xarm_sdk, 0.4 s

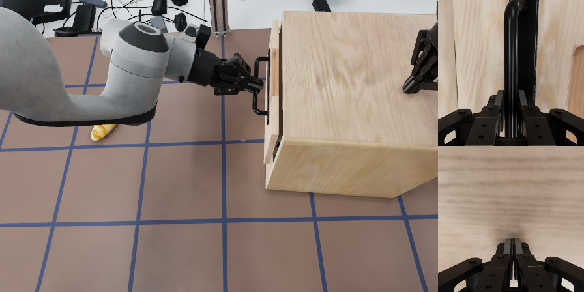R 478 -397 351, 1 0 -100, -100 3 -1, 1. L 568 -114 253, -12 -91 -41, -1 -41 91, 11. Camera 165 -47 791, 42 3 -91, -3 -100 -5
right.set_servo_cartesian([477.5, -396.7, 350.9, -179.6, -0.2, -91.5])
right.set_gripper_position(14)
left.set_servo_cartesian([567.7, -113.9, 253.4, 113.9, 2.2, -6.5])
left.set_gripper_position(112)

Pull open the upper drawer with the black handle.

right.set_servo_cartesian([476.4, -397.5, 342.0, -179.7, 0.2, -91.4])
right.set_gripper_position(4)
left.set_servo_cartesian([580.1, -29.7, 251.5, 115.0, 2.0, -6.0])
left.set_gripper_position(0)
